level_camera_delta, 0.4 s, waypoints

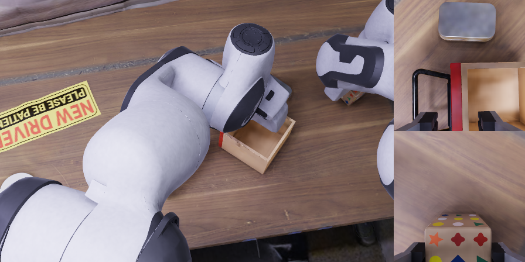R 368 966 520, 0 100 0, 79 0 61, 54. L 89 922 427, 0 100 2, 81 1 -58, 37. Camera 1018, 0 93 38, 100 0 0

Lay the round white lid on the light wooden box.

R494465498500501499495 L449448471498487500501
